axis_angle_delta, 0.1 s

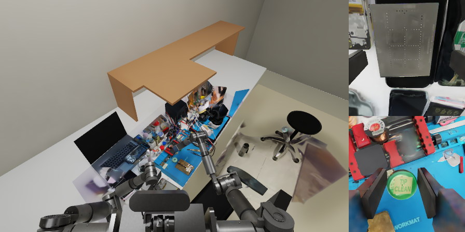R 639 -89 77, 35 24 -91, 57 -82 0, 29. L 326 100 62, -4 4 -100, -86 50 6, 79. Camera -104 -34 1220, 68 -1 -73, -1 -100 0

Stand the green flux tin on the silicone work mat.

right position: -2.2 -0.6 -1.3; rotation: -0.24 0.44 -0.87 0.4; gripper: 2.4
left position: 0.2 -0.2 2.0; rotation: -0.75 -0.65 -0.10 0.6; gripper: 8.0
